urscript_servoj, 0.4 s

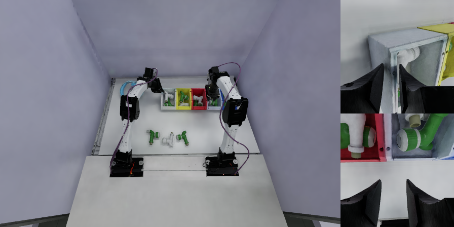R joints 5 120 111 -69 5 4, 421 -273 132, 22 -6 -97, 1 -100 6, 36. L joints -14 140 125 -38 23 -27, 550 93 80, 45 -50 -74, -3 -84 54, 22. Camera -197 32 965, 52 -1 -86, -1 -100 0
servoj([0.0950, 2.0926, 1.9438, -1.2025, 0.0796, 0.0724]) # right
rq_move(159) # right
servoj([-0.2375, 2.4517, 2.1753, -0.6551, 0.3953, -0.4712]) # left
rq_move(198) # left

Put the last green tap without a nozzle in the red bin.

servoj([0.2240, 1.8104, 1.5296, -0.9626, 0.0816, 0.1389]) # right
rq_move(143) # right
servoj([-0.2344, 2.4544, 2.1741, -0.6553, 0.3917, -0.4713]) # left
rq_move(249) # left
